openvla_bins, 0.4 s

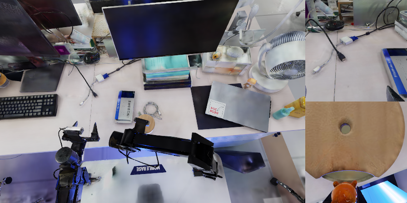R -58 176 816, 14 1 99, 96 23 -14, 18. L -322 110 786, 6 -82 56, 100 4 -4, 87. Camera 890, -2 -40 -91

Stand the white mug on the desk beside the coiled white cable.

129 130 131 128 128 128 0 128 128 128 128 128 128 255
